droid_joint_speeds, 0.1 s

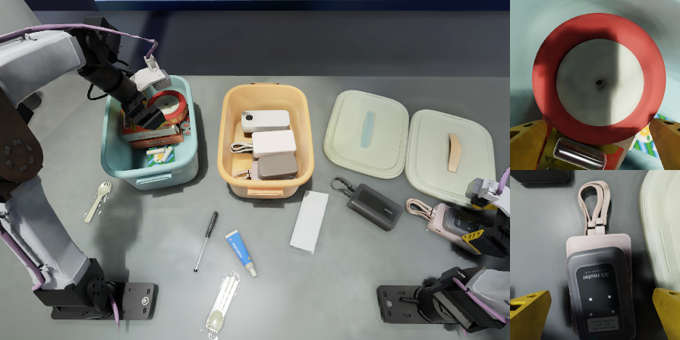R joints -53 86 48 -60 -19 -109, 165 -470 65, 19 29 -94, 82 -58 -1, 91. L joints 1 118 97 -56 16 52, 447 303 111, 23 -27 -94, -79 -61 -2, 94. Camera -8 23 608, 49 1 -87, 1 -100 0

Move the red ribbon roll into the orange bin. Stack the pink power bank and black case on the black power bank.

[-0.01, 0.21, -0.20, 0.40, 0.00, 0.00, 0.02, -0.08, 0.11, 0.14, -0.02, -0.01, -0.08, 0.00]
